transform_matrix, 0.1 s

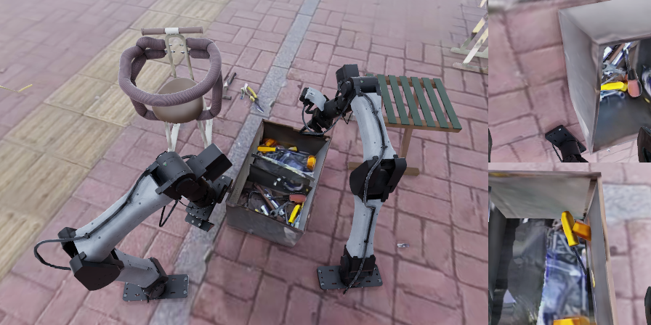R 444 -202 282, 26 60 -76, 93 -37 3, 97. L 139 94 288, 14 -28 -95, 84 -47 26, 97. Camera -200 42 978, 57 -3 -82, -5 -100 0
right matrix: 0.265 0.927 0.264 0.444 0.711 -0.373 0.596 -0.202 0.651 0.030 -0.758 0.282; gripper: 0.097
left matrix: 0.517 0.845 0.136 0.139 0.837 -0.467 -0.284 0.094 -0.176 0.260 -0.949 0.288; gripper: 0.097

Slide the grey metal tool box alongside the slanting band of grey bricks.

right matrix: 0.219 0.949 0.229 0.407 0.737 -0.314 0.599 -0.207 0.640 0.038 -0.768 0.300; gripper: 0.098
left matrix: 0.467 0.868 0.166 0.125 0.866 -0.411 -0.285 0.124 -0.179 0.277 -0.944 0.294; gripper: 0.098
